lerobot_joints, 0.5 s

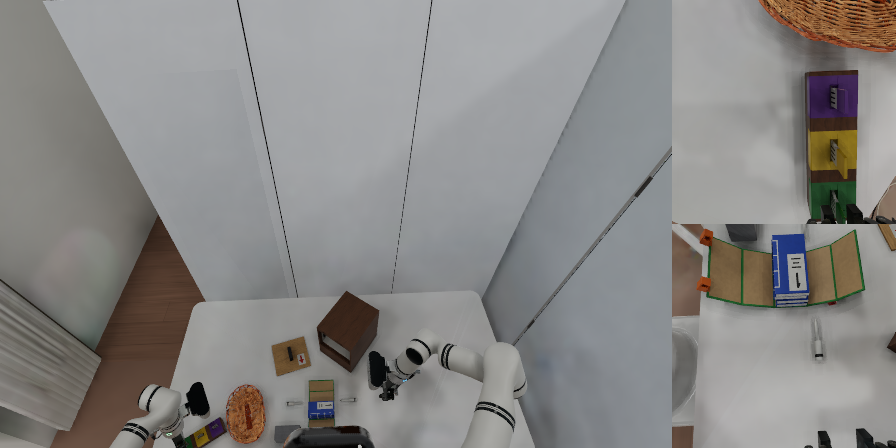R joints 58 70 -158 -84 97 49 -46, 320 -164 96, 1 24 -97, 100 0 0, 26. L joints -9 -71 112 88 123 82 226, 208 464 67, -9 15 -98, -87 -50 0, 15. Camera -48 -35 1271, 69 -1 -72, -4 -100 -3
{"right_j1.pos": 58.4, "right_j2.pos": 70.1, "right_j3.pos": -157.6, "right_j4.pos": -84.2, "right_j5.pos": 96.9, "right_j6.pos": 49.1, "right_j7.pos": -46.0, "right_grip.pos": 43, "left_j1.pos": -9.1, "left_j2.pos": -70.5, "left_j3.pos": 111.7, "left_j4.pos": 87.5, "left_j5.pos": 122.7, "left_j6.pos": 81.9, "left_j7.pos": 226.2, "left_grip.pos": 25}

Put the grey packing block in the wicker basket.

{"right_j1.pos": 58.4, "right_j2.pos": 70.1, "right_j3.pos": -157.6, "right_j4.pos": -84.2, "right_j5.pos": 96.9, "right_j6.pos": 49.1, "right_j7.pos": -46.0, "right_grip.pos": 42, "left_j1.pos": -9.2, "left_j2.pos": -67.2, "left_j3.pos": 109.6, "left_j4.pos": 92.8, "left_j5.pos": 119.9, "left_j6.pos": 85.8, "left_j7.pos": 224.2, "left_grip.pos": 91}
